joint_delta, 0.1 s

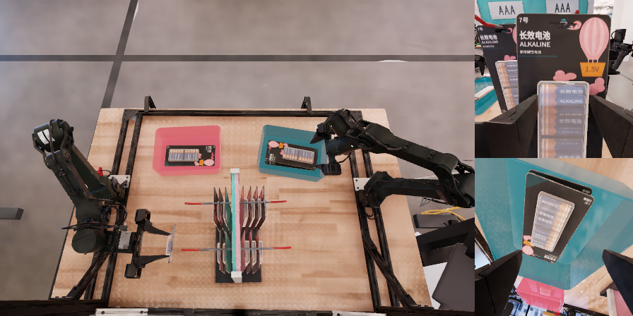R joints -42 59 36 -40 -11 133, 137 -260 107, 16 47 -87, -97 -7 -22, 79. L joints -64 70 25 36 -63 -6, -197 201 222, -3 -100 -6, -100 3 -5, 50. Camera -312 -7 1026, 42 2 -91, 1 -100 -1

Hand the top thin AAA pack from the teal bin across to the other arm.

R485530519480498515501 L491528512535486511459
